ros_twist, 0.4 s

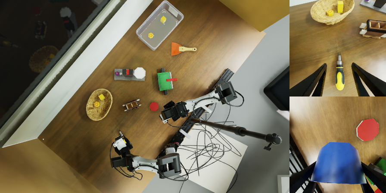R 164 66 84, 4 16 -99, 96 -27 0, 74. L 305 415 104, 65 -24 -72, -35 -94 0, 54. Camera 314 157 1424, 4 -5 -100, -77 -64 0

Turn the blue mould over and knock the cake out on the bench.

right_twist: {linear: {x: 0.004, y: 0.007, z: 0.014}, angular: {x: -0.69, y: 0.20, z: -0.02}}
right_gripper: {position: 0.034}
left_twist: {linear: {x: 0.000, y: 0.000, z: 0.000}, angular: {x: 0.00, y: 0.00, z: 0.00}}
left_gripper: {position: 0.055}
